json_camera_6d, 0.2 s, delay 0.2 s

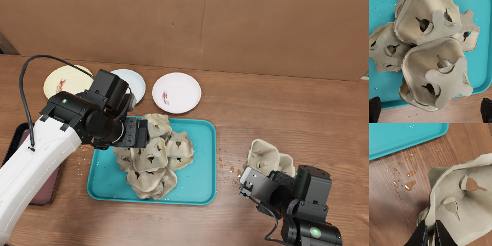R 201 148 684, -15 -21 96, 45 -88 -12, 8. L -136 42 683, 25 26 93, 97 -3 -25, 86. Camera 847, 2 -47 -88
{"right": {"position": [0.201, 0.148, 0.684], "rotation": [-0.878, -0.419, -0.233, 0.454, -0.882, -0.123], "gripper": 0.008}, "left": {"position": [-0.136, 0.042, 0.683], "rotation": [0.038, -0.964, 0.263, 0.968, -0.030, -0.250], "gripper": 0.086}}

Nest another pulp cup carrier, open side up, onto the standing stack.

{"right": {"position": [0.259, 0.140, 0.708], "rotation": [-0.973, -0.217, 0.080, 0.215, -0.976, -0.036], "gripper": 0.000}, "left": {"position": [-0.140, 0.042, 0.691], "rotation": [0.054, -0.961, 0.272, 0.976, -0.007, -0.216], "gripper": 0.086}}
